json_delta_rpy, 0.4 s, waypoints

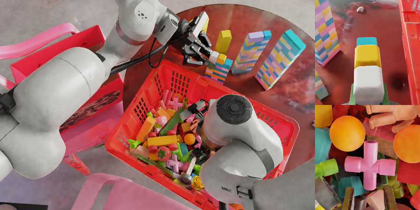R 281 -191 76, -1 1 -100, 65 -76 -1, 36. L 541 -193 175, -33 -81 -49, -93 38 1, 24. Camera 102 -74 878, 37 6 -93, 6 -100 -4

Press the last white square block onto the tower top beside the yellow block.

{"right": {"position": {"x": -24.5, "y": -5.6, "z": 29.8}, "rotation": {"roll": -12.8, "pitch": -5.0, "yaw": -8.0}, "grip": 0.39}, "left": {"position": {"x": 0.8, "y": 0.6, "z": -3.9}, "rotation": {"roll": 0.4, "pitch": -0.4, "yaw": 0.1}, "grip": 0.00}}
